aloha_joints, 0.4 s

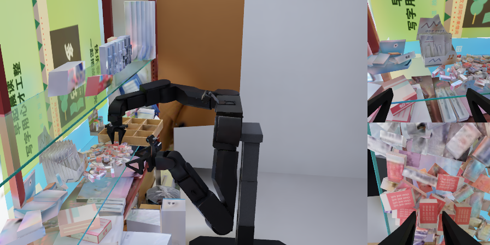R joints -92 20 99 -58 -89 47 71, 666 -80 58, 3 17 -98, 100 -8 1, 35. L joints 4 -20 17 136 33 -2 -58, 496 280 142, 98 -15 -9, -15 -99 0, 99. Torso joints 100. Base. Camera 164 1639 806, 9 -94 -34, -100 -9 0
[0.073, -0.355, 0.305, 2.376, 0.582, -0.037, -1.011, 0.99, -1.614, 0.348, 1.725, -1.014, -1.557, 0.825, 1.239, 0.35, 0.100, 0.000, 0.000, 0.000]

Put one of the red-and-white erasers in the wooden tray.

[0.073, -0.355, 0.305, 2.376, 0.582, -0.037, -1.011, 0.99, -1.613, 0.348, 1.757, -1.012, -1.554, 0.825, 1.219, 0.36, 0.100, 0.000, 0.000, 0.000]
